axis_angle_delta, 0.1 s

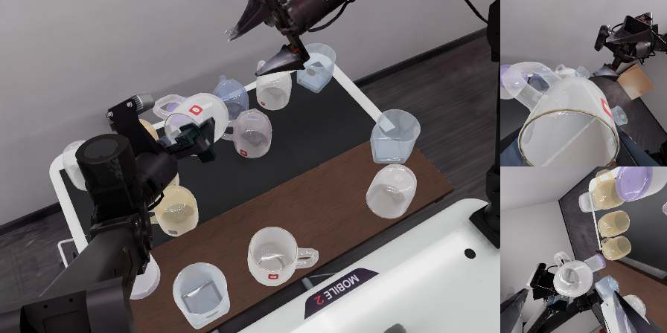R 413 -48 274, 4 90 -43, -26 -41 -88, 87. L 332 103 249, 56 -79 -24, -53 -56 63, 78. Camera -78 235 785, 48 -28 -83, -50 -87 0

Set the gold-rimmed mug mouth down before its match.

right position: -0.4 1.3 0.6; rotation: 0.95 0.24 -0.20 7.6; gripper: 8.8
left position: 0.8 -1.1 2.6; rotation: -0.47 -0.82 -0.32 11.6; gripper: 3.7
